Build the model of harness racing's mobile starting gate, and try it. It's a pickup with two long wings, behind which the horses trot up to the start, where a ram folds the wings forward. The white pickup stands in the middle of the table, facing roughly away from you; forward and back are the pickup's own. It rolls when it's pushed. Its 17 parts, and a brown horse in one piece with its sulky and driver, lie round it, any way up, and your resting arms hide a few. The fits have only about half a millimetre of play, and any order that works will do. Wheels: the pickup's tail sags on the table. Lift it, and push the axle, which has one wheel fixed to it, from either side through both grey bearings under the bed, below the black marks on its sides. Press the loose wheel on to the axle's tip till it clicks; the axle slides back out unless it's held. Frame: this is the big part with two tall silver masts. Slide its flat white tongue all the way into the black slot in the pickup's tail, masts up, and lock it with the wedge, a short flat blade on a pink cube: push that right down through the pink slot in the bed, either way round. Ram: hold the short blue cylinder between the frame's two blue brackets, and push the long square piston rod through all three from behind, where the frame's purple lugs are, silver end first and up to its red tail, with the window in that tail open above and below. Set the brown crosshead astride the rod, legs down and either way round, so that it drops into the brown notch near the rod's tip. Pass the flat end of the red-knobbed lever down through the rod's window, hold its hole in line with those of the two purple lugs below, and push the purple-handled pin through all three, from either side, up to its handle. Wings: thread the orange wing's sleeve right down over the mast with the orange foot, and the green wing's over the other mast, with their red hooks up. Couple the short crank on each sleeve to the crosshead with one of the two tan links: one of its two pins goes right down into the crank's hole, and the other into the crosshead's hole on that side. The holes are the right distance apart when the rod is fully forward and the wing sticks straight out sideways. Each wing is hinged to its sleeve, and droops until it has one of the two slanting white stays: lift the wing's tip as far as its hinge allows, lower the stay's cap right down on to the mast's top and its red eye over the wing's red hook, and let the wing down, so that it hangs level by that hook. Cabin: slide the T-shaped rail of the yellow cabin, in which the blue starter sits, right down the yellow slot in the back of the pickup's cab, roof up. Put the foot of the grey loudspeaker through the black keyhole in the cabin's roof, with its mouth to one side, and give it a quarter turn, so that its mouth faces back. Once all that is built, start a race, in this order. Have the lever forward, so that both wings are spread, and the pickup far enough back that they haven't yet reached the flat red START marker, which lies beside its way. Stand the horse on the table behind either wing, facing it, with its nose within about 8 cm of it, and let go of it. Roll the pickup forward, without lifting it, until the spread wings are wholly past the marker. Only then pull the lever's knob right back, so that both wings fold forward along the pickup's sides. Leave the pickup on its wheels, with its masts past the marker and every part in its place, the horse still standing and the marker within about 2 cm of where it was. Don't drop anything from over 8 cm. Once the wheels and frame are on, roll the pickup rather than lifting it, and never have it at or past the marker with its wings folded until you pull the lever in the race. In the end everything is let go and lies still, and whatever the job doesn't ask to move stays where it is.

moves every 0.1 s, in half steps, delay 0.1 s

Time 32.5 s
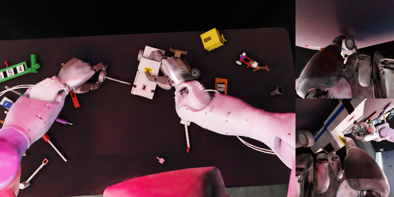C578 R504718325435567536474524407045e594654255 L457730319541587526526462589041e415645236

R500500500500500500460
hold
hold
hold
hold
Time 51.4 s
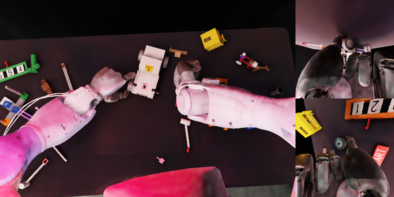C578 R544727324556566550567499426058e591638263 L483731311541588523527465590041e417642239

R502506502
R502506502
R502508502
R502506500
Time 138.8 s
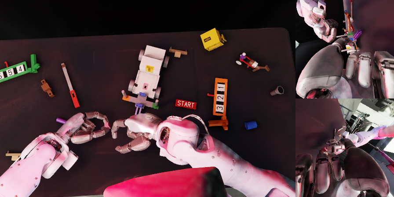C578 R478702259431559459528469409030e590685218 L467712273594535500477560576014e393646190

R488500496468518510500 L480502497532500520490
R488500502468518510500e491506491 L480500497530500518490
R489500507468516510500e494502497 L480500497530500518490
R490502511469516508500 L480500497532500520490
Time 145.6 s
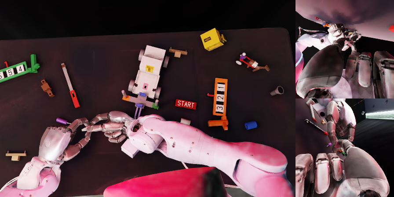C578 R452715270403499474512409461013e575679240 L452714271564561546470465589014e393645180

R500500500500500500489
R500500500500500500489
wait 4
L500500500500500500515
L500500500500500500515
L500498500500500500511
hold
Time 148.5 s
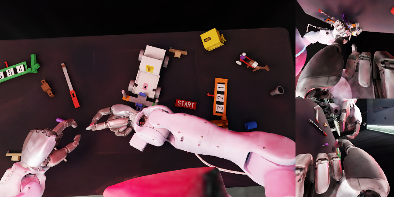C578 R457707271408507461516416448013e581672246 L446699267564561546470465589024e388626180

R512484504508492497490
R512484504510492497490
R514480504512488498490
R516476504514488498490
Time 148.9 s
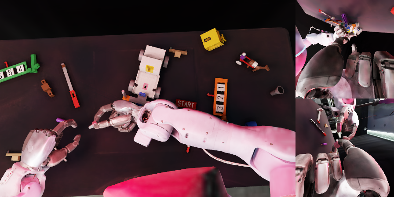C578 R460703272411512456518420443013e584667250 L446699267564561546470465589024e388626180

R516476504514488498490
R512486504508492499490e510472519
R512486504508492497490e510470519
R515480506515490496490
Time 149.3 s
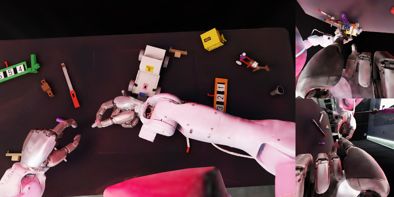C578 R463699273415517450521425438013e586662253 L446699267564561546470465589024e388626180

R517478506516488498490
R516480504512488498490
R517482506515486496490
R521484507519484496490
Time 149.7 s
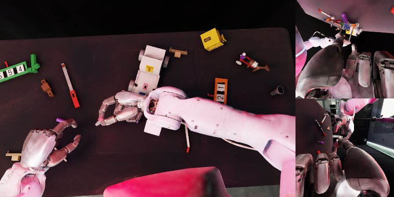C578 R467695275420525445525431432013e588657256 L446699267564561546470465589024e388626180

R517488506516486498490e508466515
R519492509519486496490e506466515
R523494511523482495490
R525498511523480495490
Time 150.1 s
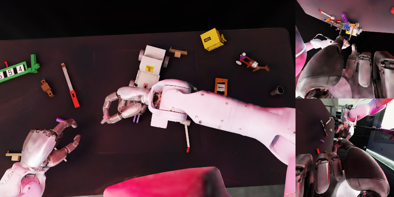C578 R471693277428535441532441426013e590651259 L446699267564561546470465589024e388626180

R524498513523480497490
R522498513523480497490 Le501506492
R522500513523480495490 Le501508492
R522500515525480495490 L502504498
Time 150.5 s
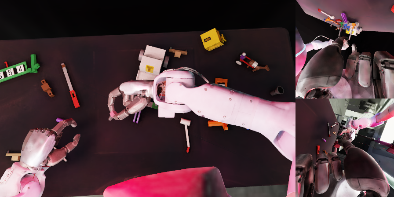C578 R476692280438548438542453422013e591646260 L446699267564561546470464588024e388627179

R522500515525480495490
R522500515523480495490
R522500517523480495490
R520500517525480495490
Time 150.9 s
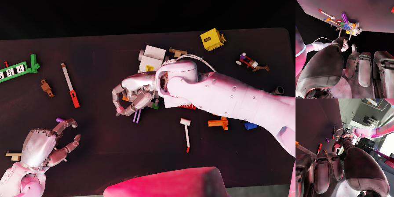C578 R481693284450561439553466422013e591642262 L446699267564561546470465589024e388627179

R520498517525480495490
R520498519523480495490
R517500520523480495490
R518500519525480495490
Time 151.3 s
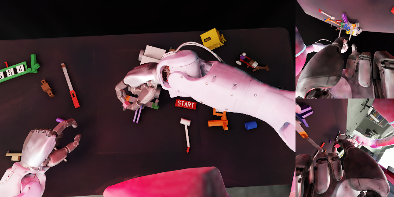C578 R486692288461574445563478426013e590637264 L446699267564561546470465589024e388627179

R518500519525480495490
R515500522523480495490
R513500522523480497490
R513504520521482497490
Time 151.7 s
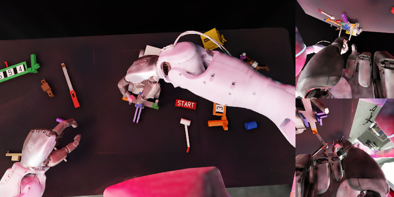C578 R489692293472584454573488433013e588633265 L446699267564561546470465589024e388627179

R513510520521482495490
R512514518521484497490
R510516517517486496490
R510518515515486496490
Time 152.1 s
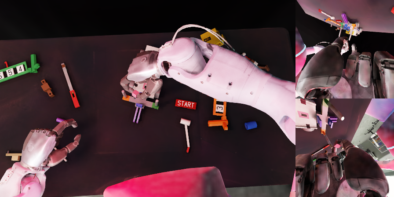C578 R492694298479591465581496442013e587631266 L446699267564561546470465589024e388627179

R508518515516486498490
R508520515514488498490
R508520513514488498490
R508520513514488498490
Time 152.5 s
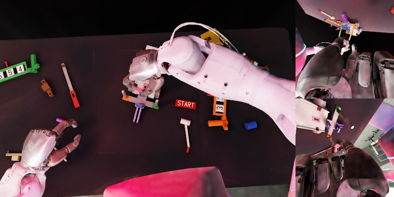C578 R494698301484595474586500450013e585630267 L446699267564561546470465589024e388627179

R508520515515488496490
R506520515515488496490e485488504
R506520515512488498490
R508520515512488498490 Le501506490
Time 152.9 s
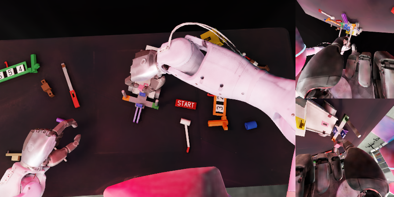C578 R495703305489598483591503458013e583629267 L446699267564561546470465589024e388627179

R508520513512488498490 Le501508490
R503512506508492499490 L499504496
R503512506508494499490
R505516509508492497490
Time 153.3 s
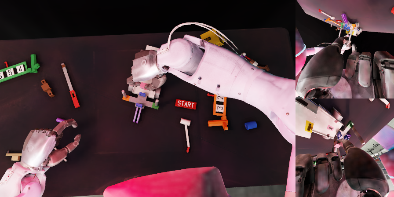C578 R497706307491599490593505465013e581629268 L446699267564561546470465589024e388628178

R505514507508494497490e487490504
R503514506506494499490e490488503
R501512508506494499490
R501512504506494499490
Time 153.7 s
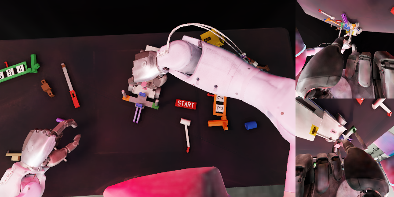C578 R497709309493600495595506469013e579628268 L446699267564561546470465589024e388628178

R501512504504496499490
R501510504502498500490
R502510502502498500490
R502510500504498499490e492490503
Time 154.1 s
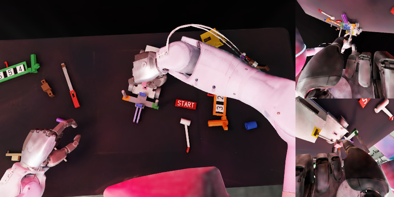C578 R498711310493600498596506472013e578628268 L446699267564561546470465589024e388628178

R502508500e490488503 Le503508490
R500506502502498500490 Le504508488
R500508502
R500506500500498500490
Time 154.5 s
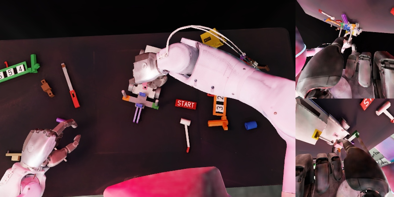C578 R498713311493600500596506473013e577627269 L446699267564561546470465589024e389629176

R502506500
R502506500502498500490
R500508500e490492503
R500508502e488492502
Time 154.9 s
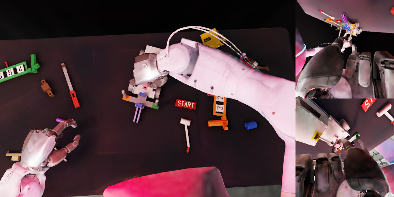C578 R498714311493600501596507474013e576628269 L446699267564561546470465589024e389629176

R500506502502498498490
R500506500 Le504510488
R500506500 Le504510486
R500508500
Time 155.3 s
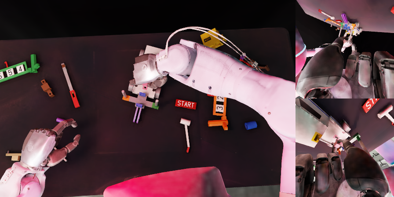C578 R498715311494600502597506475013e575627269 L446699267564561546470465589024e389630175

R500504500
hold
hold
hold
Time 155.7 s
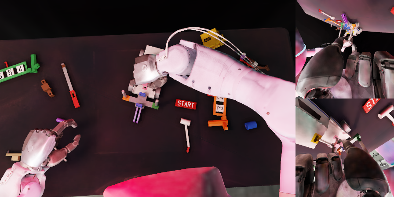C578 R498716311494600502597506475013e574627269 L446699267564561546470465589024e389630175

hold
hold
hold
R500504500502500502490
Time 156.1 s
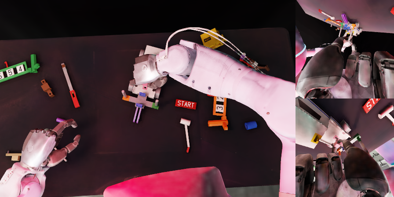C578 R498716311494600502597506475013e574627269 L446699267564561546470465589024e389631175

R500506500504500503490
R500508498504500503490
R500506498
R502506500
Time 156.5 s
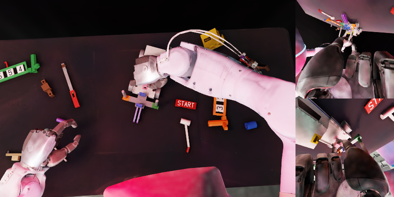C578 R498717311492600504597508475013e575628269 L446699267564561546470465589024e389631175

R500506500
R500506498
R500504500e490492503
R500504500e490490503
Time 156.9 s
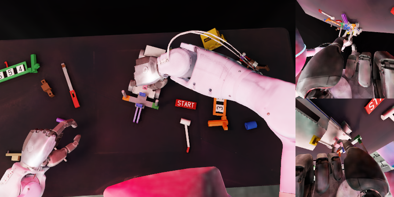C578 R498718311492600504597509475013e575628269 L446699267564561546470465589024e389631175

R500504500
R500504500
R500506500
R498508500
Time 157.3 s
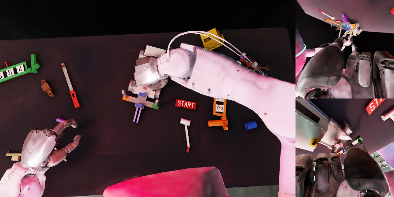C578 R498719311492600504597509475013e574627269 L446699267564561546470465589024e389631175

R498508500
R500506498
R500506498
R500508500
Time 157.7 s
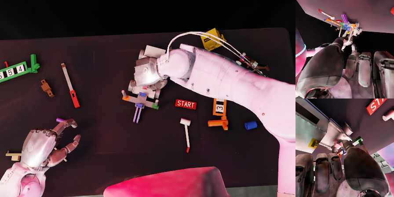C578 R498720311492600504597509475013e573628269 L446699267564561546470465589024e389631175

R500508500
R500508500e488494502
R500506500e488492502
hold
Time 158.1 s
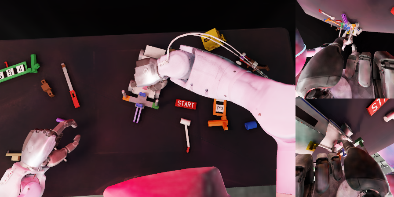C578 R498722311492600504597509475013e572628269 L446699267564561546470465589024e389631175

R500502500
R500504500
R500504500
R500504500
hold
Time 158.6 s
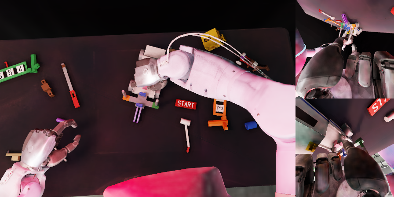C578 R498722311492600504597509475013e571628269 L446699267564561546470465589024e389631175

R500500500
hold
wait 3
R500500500500500500517
R500500500500500500517
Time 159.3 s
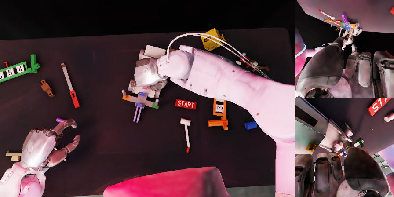C578 R498722312492600504597509475013e571628269 L446699267564561546470465589024e389631175

R500500500500500500514
R502502498
R502504498
R502504498
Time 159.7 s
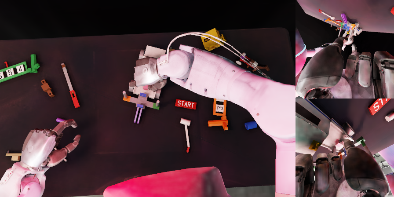C578 R498722312491600504596509475025e571628269 L446699267564561546470465589024e389631175

R503504496
R503504496
R502504498
R502504498
R503504496
R503504496
R503504496
R502504498
R502504498
R503492496 L499500504500502502500
R503480496 L499502506501504504500
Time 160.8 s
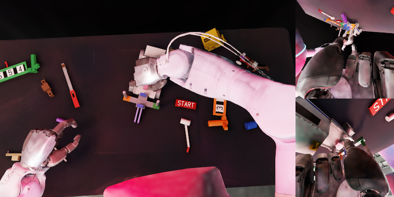C578 R498721312492600504596509475025e571628269 L446699267564561546470465589024e389631175

R502472500 L497502508501504506500
R500470502 L497504508501504506500
R500470502 L497504508501504506500e505516493
R500470502 L497502508501504506500
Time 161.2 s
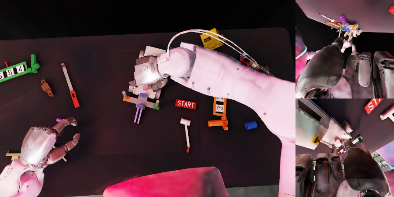C578 R498716311492600504597508475026e573624269 L446700268563564544475463589024e389632174

R500474500 L497504506501504504500
R500486500 L494506513503510510500
R500494502 L493510521504514519500
Re492488501 L491510525504516519500
